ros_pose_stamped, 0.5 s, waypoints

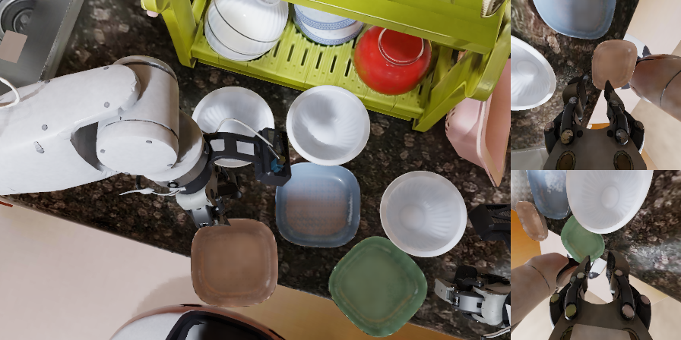R 318 -259 89, 10 44 -89, 35 -85 -39, 28. L 320 66 89, -16 -34 -92, -89 -36 29, 28. Camera 249 -7 812, 19 6 -98, 31 -95 0
right_pose: {position: {x: 0.3183, y: -0.2586, z: 0.0892}, orientation: {x: -0.958, y: -0.164, z: -0.087, w: 0.217}}
right_gripper: {position: 0.0283}
left_pose: {position: {x: 0.3199, y: 0.0664, z: 0.0893}, orientation: {x: 0.824, y: -0.532, z: 0.025, w: 0.192}}
left_gripper: {position: 0.0278}

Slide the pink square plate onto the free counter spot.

right_pose: {position: {x: 0.3185, y: -0.2586, z: 0.0894}, orientation: {x: -0.959, y: -0.163, z: -0.087, w: 0.217}}
right_gripper: {position: 0.0269}
left_pose: {position: {x: 0.3160, y: 0.0634, z: 0.0409}, orientation: {x: 0.825, y: -0.531, z: 0.026, w: 0.194}}
left_gripper: {position: 0.0267}
